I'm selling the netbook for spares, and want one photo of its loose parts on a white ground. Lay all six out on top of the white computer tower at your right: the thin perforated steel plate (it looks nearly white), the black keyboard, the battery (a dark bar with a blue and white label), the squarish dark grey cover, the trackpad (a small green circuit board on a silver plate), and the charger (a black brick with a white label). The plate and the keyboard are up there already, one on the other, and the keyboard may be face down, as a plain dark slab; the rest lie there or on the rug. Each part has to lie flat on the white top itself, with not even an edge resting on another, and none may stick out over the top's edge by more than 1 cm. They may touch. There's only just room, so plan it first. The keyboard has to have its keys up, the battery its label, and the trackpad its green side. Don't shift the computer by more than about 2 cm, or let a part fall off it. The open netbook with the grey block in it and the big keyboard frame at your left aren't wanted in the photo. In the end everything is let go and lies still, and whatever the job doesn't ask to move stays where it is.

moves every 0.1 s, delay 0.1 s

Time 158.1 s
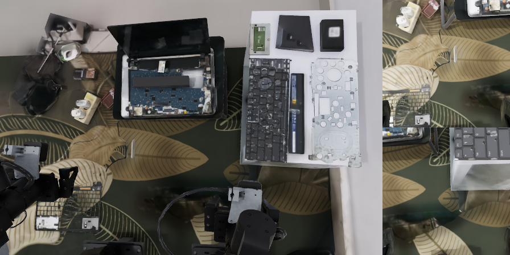C579 R508663233509582557599496491097 L396665245498590543600502499098

R500489501507502499500
R500489501508501499500
R500489502508501499500
R500489503508501499500
R500491504506501499500
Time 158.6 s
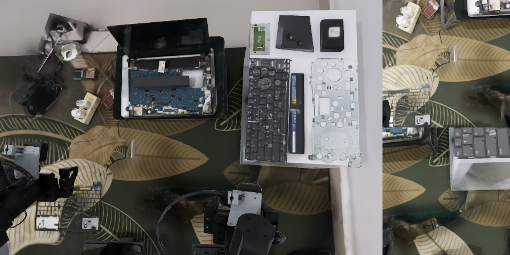C579 R508661232510580559599495490097 L396665245498590543600502499098

R501495505504500500500
R501498504
R501499503
hold
hold
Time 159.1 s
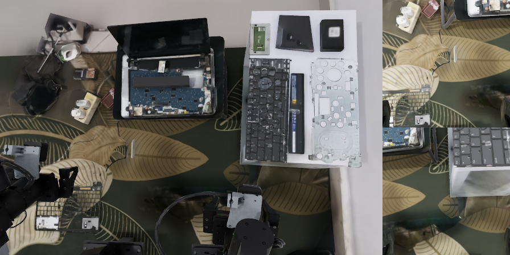C579 R508660233511577562599495489097 L396665245498590543600502499098

hold
hold
hold
hold
hold
